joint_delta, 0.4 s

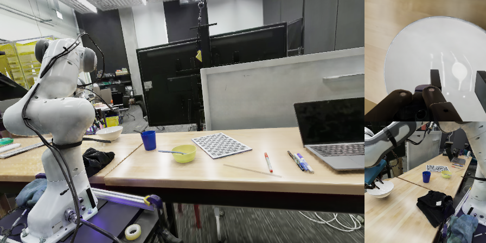R joints 23 36 27 -87 -40 99 47, 530 368 127, 12 -45 -88, -21 86 -47, 36. Camera -380 -594 367, 90 37 -23, 35 -93 -12

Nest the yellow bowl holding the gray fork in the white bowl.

R346261503196603627481499
